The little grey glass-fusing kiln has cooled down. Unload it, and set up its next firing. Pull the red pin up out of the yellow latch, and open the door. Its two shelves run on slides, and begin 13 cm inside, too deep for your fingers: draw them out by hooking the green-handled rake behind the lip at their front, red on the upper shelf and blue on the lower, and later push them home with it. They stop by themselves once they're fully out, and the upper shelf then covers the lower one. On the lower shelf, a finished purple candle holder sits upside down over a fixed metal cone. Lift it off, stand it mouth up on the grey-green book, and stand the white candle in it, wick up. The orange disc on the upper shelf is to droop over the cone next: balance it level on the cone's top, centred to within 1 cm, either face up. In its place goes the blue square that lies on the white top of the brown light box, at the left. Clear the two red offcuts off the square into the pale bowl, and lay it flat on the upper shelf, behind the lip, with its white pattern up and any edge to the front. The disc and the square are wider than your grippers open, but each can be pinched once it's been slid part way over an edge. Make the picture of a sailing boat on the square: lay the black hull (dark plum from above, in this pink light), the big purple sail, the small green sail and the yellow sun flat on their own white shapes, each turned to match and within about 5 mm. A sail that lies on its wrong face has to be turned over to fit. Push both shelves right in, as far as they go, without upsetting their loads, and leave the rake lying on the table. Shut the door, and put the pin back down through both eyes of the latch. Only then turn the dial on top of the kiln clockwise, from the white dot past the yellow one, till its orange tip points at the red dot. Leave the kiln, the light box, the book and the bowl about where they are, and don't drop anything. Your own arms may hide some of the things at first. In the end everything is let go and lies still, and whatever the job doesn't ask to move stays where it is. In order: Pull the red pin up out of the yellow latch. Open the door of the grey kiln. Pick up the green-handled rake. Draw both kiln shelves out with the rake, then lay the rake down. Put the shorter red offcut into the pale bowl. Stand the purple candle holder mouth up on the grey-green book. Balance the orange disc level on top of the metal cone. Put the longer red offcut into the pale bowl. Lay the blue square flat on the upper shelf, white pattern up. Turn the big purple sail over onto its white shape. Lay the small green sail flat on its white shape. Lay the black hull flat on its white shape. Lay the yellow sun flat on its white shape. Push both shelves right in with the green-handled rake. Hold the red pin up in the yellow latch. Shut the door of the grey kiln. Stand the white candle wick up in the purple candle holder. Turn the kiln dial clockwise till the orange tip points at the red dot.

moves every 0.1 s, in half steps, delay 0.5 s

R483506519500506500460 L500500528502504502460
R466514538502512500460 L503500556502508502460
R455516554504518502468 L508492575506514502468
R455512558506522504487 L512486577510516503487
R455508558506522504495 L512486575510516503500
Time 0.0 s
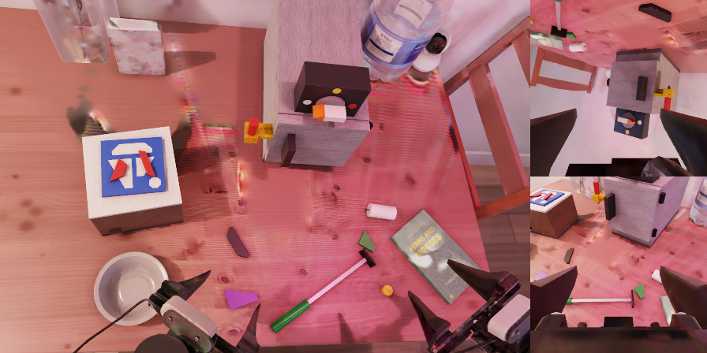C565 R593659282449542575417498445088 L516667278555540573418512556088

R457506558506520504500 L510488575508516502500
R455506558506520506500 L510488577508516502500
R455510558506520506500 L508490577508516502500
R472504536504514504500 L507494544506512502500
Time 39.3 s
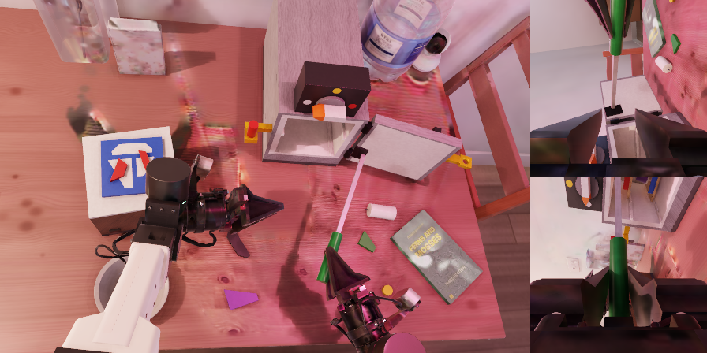C565 R555673295461504592486401498018 L533667310597517516481598510034

R500516504494496470490 L438500500501504526500
R500518502494494468490 L438504498500504528500
R502518502492494465490 L434506502500502530500
R502514504494496470490 L440504503501502526500
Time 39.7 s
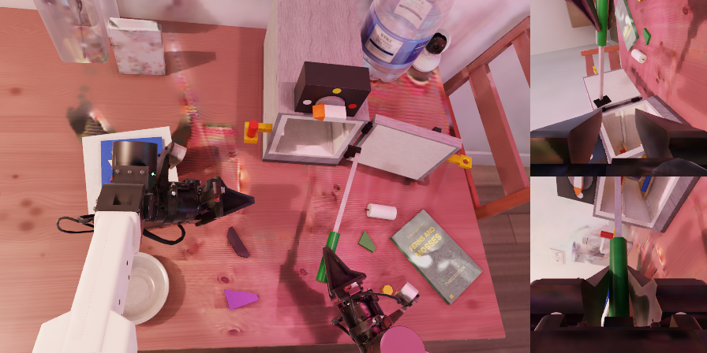C565 R555674295460513591472404501018 L520666312593534516464593512034

R502516504494496468490 L436510502500502528500
R502516504494496466490 L432512504500502530500
R502512502494496470490 L440512503501502526500
R504514502494496470490 L436514502499502526500
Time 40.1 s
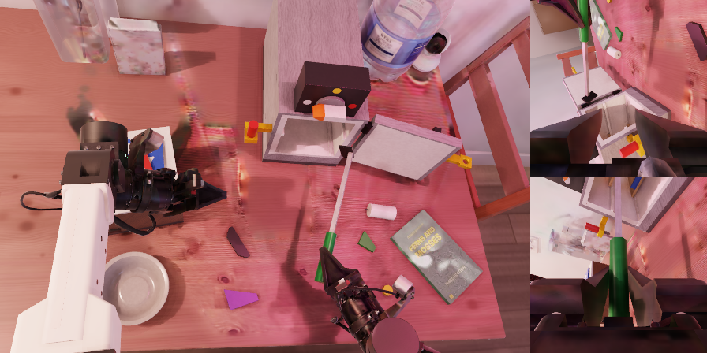C565 R555677295460524588455411504018 L508665314585550517448584515034

R504516504494496468490 L432514506498502528500
R506512504494496470490 L440512505499502526500
R506514504494496468490 L438514502501500526500
R506514504494496466490 L432514504500500528500
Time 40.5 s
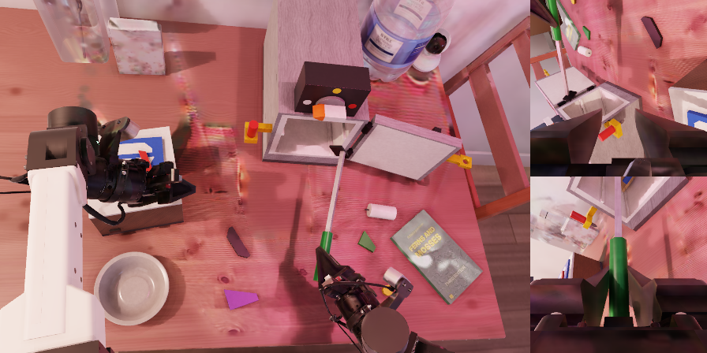C565 R555680296463535586439421506018 L495666316574564518433573517034

R506514502494496470490 L440514505501502526500
R508514502494498470490 L438514504499502524500
R506512504494498470490 L440512505499500524500
R506510504496498472490 L448512505499500522500
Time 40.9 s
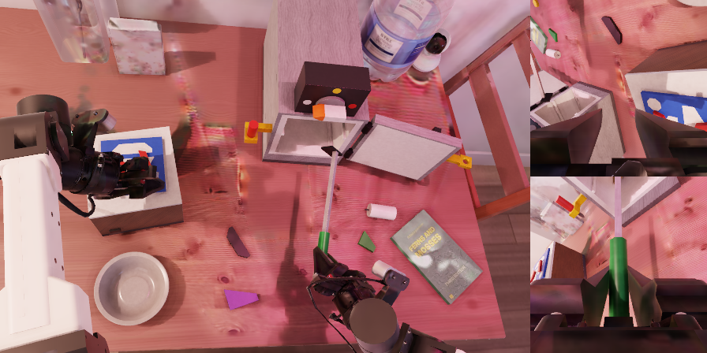C565 R555682296467545583426434507018 L482668318562576519422559518034

R510506505499500478490 L466510500499500514500
R510506505499500476490 L474508501499502510500
R508506506497500474490 L474508503499502510500
R508506504497498474490 L474508503499500510500
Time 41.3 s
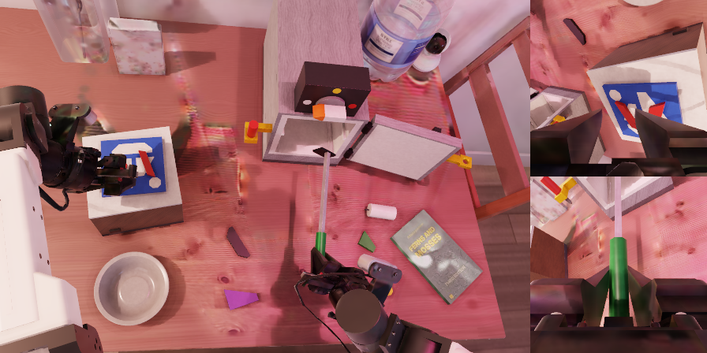C565 R555684296473555579415448507018 L470669319548585521413545519034

R510506503499500478490 L480506501498500508500
R510508505498500472490 L490504501
R508510506496498462490 L498504498
R510506505498498470490 L502504496
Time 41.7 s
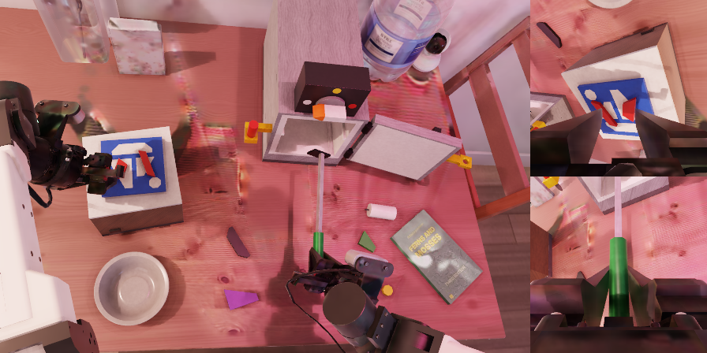C565 R555686297479561577408461506018 L463671320539590521408535520034

R514508503498498470490 L502504496
R512506507496498468490 L502504496
R510506507498498470490 L502504496
R512504503499500474490 L502504496
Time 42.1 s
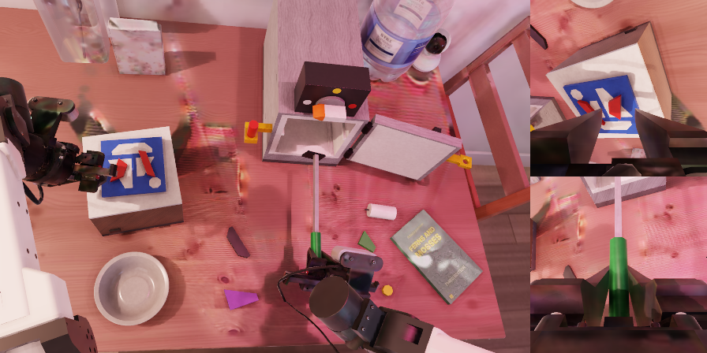C565 R554688297486566574403475504018 L459671321534591522407530520034

R512500503501502482490 L502504496
R510496503503502490490 L502504496
R510494505504502494490
R508494504504502496490
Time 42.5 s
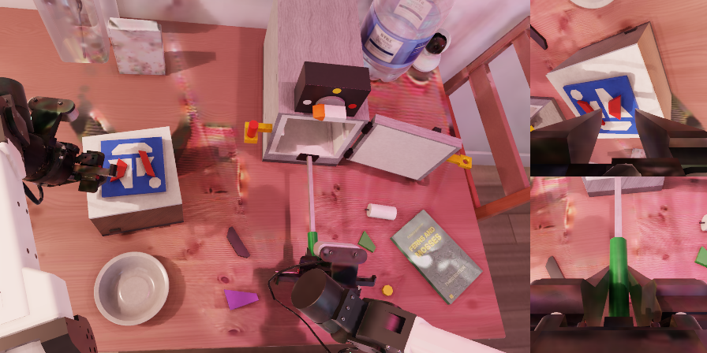C565 R555690298495571571400492502018 L459671321534591522407530520034

R508494504504504496490
R508494506504504496490
R508492506504504496490
R508494504504502496490
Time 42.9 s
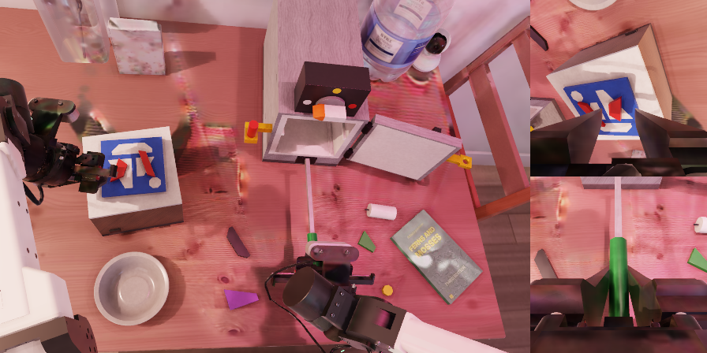C565 R555691297500572569400500500018 L460671321534592521407530520034

R508494504504502496490
R508494504504504496490
R508494506504504496490
R508494506504504496490
R508494504504502496490
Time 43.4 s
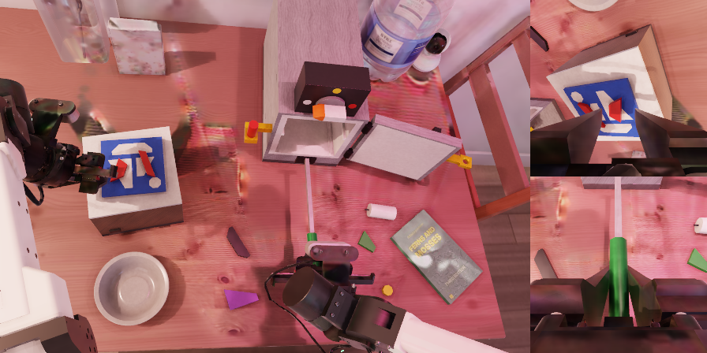C565 R555691297500572569400500500018 L460672321535592521407531520034

R508494504504502496490
R508494504506504496490
R508492506506504498490
R508492506504504498490
R508492504504502496490
R508492504504502496490
R508492504504502496490
R511488527504504496490 L507506510502500508500
R511484549506504494490 L513510519503500518500
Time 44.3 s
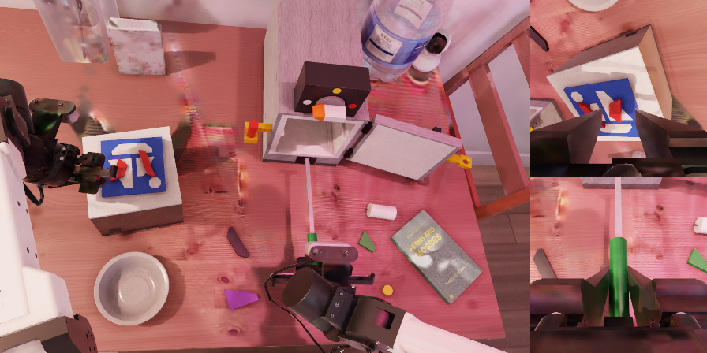C565 R555691297500572569400500500018 L460672321535592521407531520034

R512486571506504494490 L520514533506500532500
R510490577504502494490 L524514543508500541500
R507492552 L512510533506498530500
R505494552 L505512526505496524500
R502496564 L501516524505496524500
R503498558 L505512522505498522500
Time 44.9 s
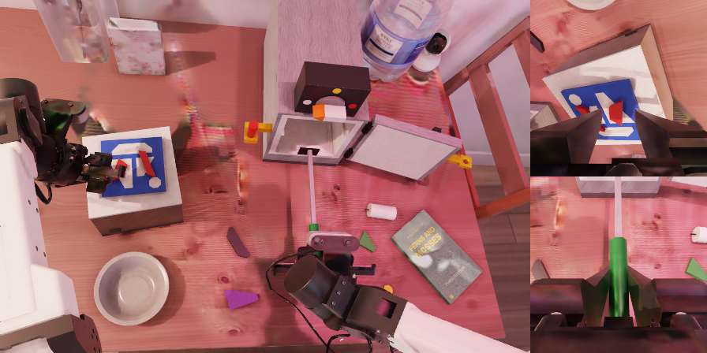C565 R556690303502571570400501501018 L462674322529593520405525520034

R507496560 L503516516505498512500
R502496566 L495522512504498506500
R505496556 L491516510504498506500
R507496558 L494504508504498506500
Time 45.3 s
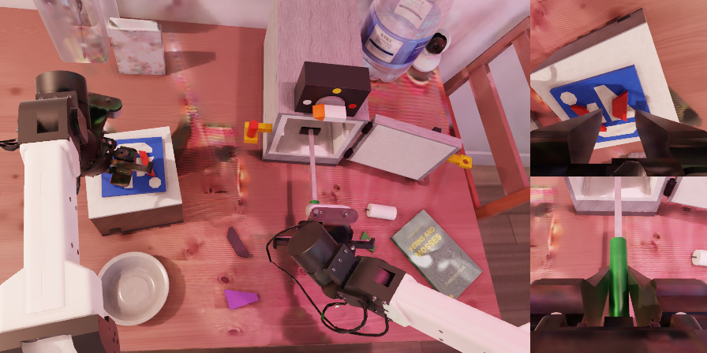C565 R556689314503571571400502502018 L465677327513597522403508521034

R502496566 L494498506
R505498556 L494498504
R509500553 L494498504502498504466
R503500554 L494498504502498504466
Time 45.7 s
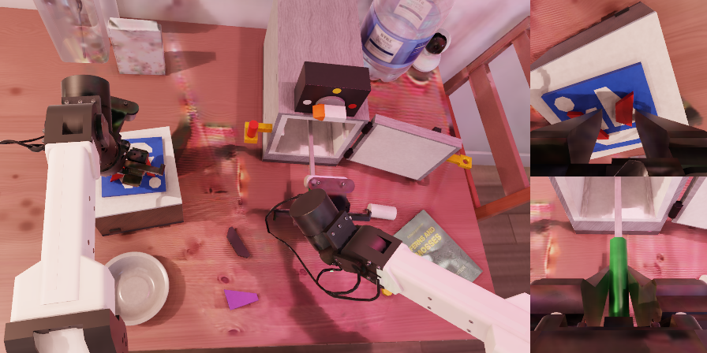C565 R557689326503571571400502502018 L467681329508597523402503522034

R504500540 L496498504502500502480
R507502516 L496498504502500502484
L496498504502500502484
R500510500 L498498504502500502484
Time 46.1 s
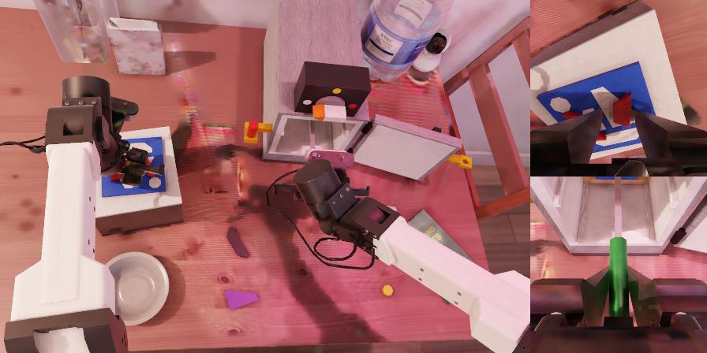C565 R557688337503570571400502502018 L467682330507597523402502521027

R502520500 L498498504
R502526502 L498498502
R500526502 L496498502
R500514504 L496498502
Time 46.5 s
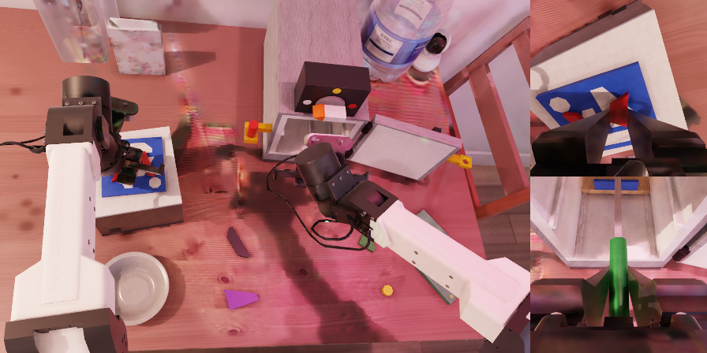C565 R557688343503570571400502502018 L467682330506597523402501521017

R500504504 L498498502
L498488502
L498480502
L498476502
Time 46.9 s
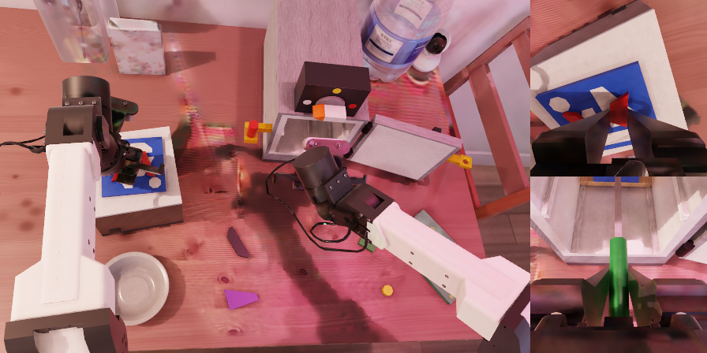C565 R557692343503571570400503502018 L467682330506597524402501521017

L498484500
L496488498
L496486500
L498484500
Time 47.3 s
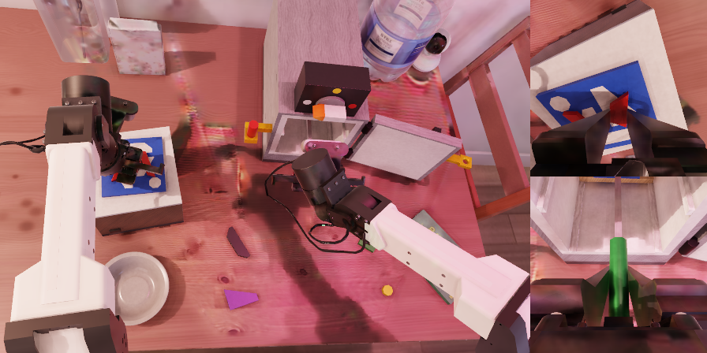C565 R557694343503571571400503501018 L467681330506597524402501521017

L498484500
L498492500
L498496500
hold
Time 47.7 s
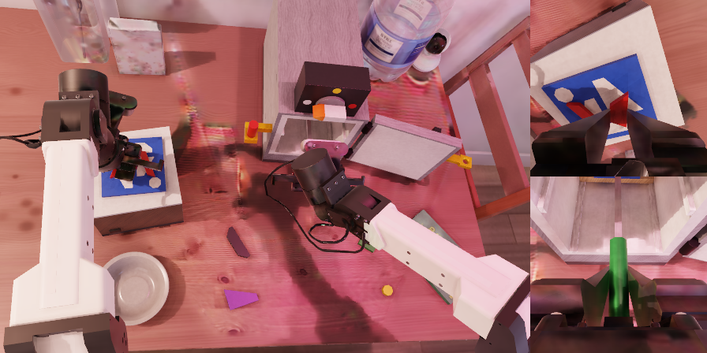C565 R557694343503571571400503502018 L467677330506597524402501521016

hold
hold
hold
hold
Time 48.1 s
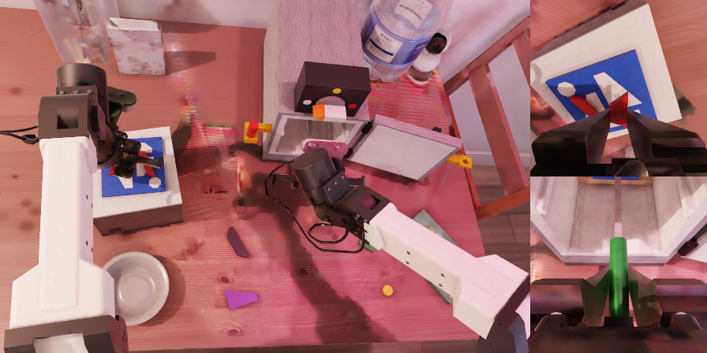C565 R557693343504570571400503502018 L467675330506597524402501521016

hold
hold
hold
R499502486 L503502474500508500490
R497506474 L507502446500518500490
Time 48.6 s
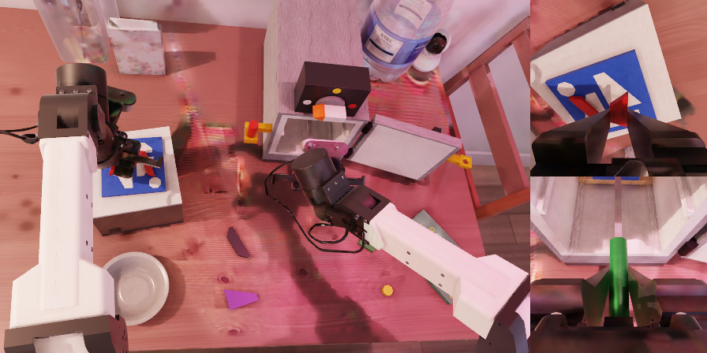C565 R557693343504570571400503502018 L467675330506597524402501521016

R496504464 L512498433502524500490
R492498459 L514496433504526500490
R496498462 L514500437504526498490
R497498452 L514506437504526498490
R497496440 L514514435504526498490
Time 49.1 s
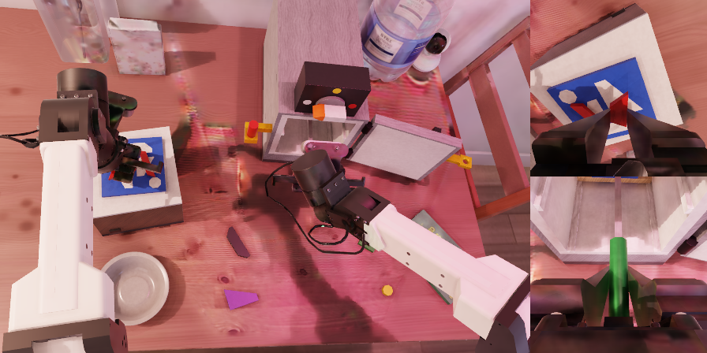C565 R558694342504571571400504502018 L467676327506597522403500524016

R498496436 L516518437502526498490
R496496436 L515524441504526498490
R496498436 L515532441504526498490
R498498436 L513534443504524498490
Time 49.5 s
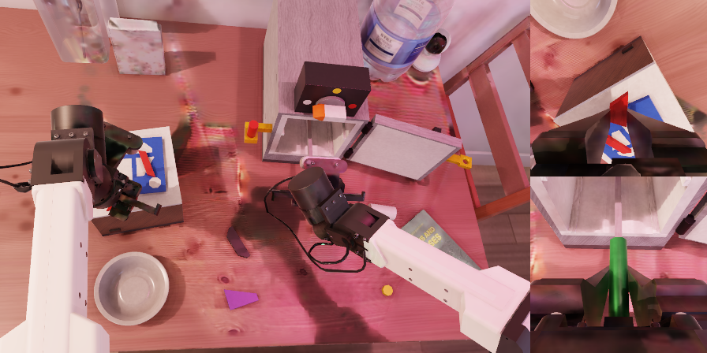C565 R557695335505570571400504502018 L469677313509597521408500538016

R498498432 L513538447504522498490
R498498428 L513542447504522496490
R498498436 L512536457504518496490
R500500432 L509538474504514498490
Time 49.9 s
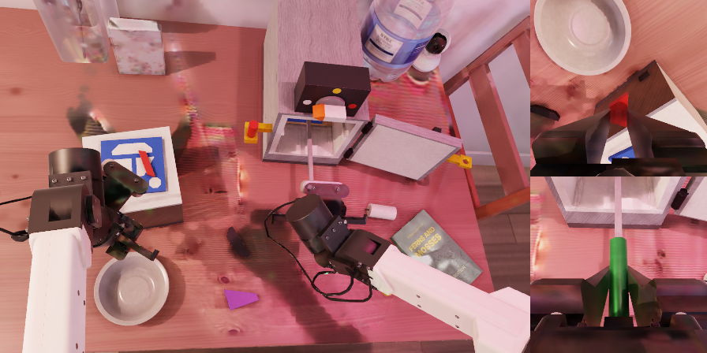C565 R557695324505570571400505502018 L471682300512597519414500552016

R502500426 L509546488504510498490
R502500436 L506538494504506496490
R502500436 L506536500
R504502428 L506538504
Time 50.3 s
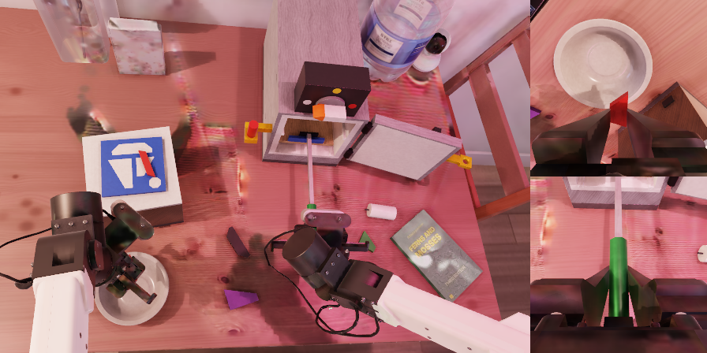C565 R556695312504569572400504502018 L472690288514597517422500563016

R504502434 L506534504
R504502434 L504532504
R506502428 L506536502
R508502438 L506530502
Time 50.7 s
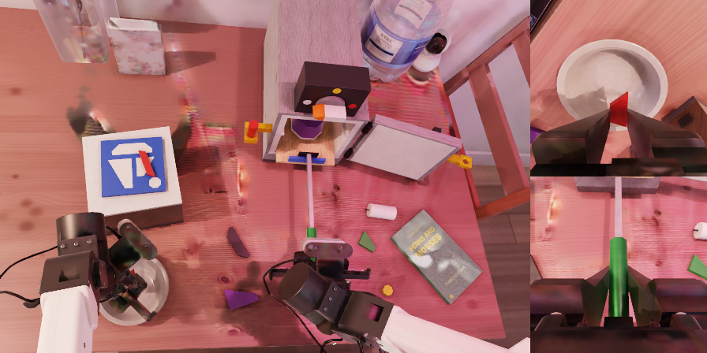C565 R556695300504569572400503502018 L473698285515597517425500567017

R507500442 L506522504
R508500438 L506520504
R509502440 L506514500
R509502450 L506504500
